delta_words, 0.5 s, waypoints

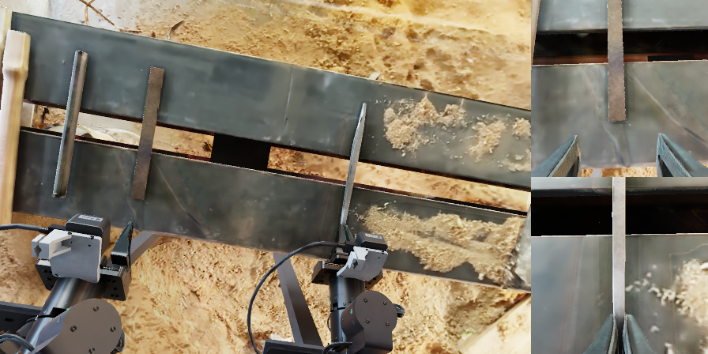R 172 613 -150, 11 67 73, 99 2 -17, 7. L -196 509 -113, 10 77 63, 98 2 -18, 49. Camera 637, 5 100 -8, 100 -5 0

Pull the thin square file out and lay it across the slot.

R right 3 down 5 near 3 tipnear 1 tipright 1 close 6 L tipaway 0 open 1
